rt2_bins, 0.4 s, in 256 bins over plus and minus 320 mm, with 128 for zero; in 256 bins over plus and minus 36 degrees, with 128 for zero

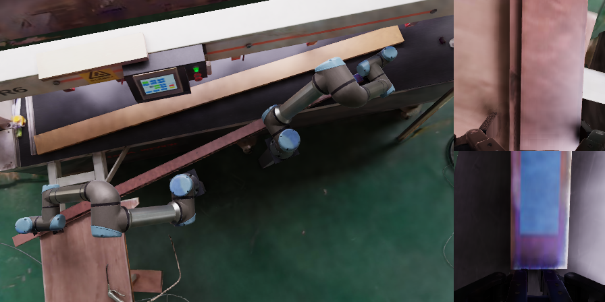R 207 -945 -2, 0 0 -100, 100 6 0, 14. L 93 1034 11, 0 -1 -100, 100 6 0, 88. Camera -140 110 1701, 14 -6 -99, -38 -92 0

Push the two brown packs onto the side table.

0 130 137 128 128 128 128 213 124 128 128 129 129 129 0
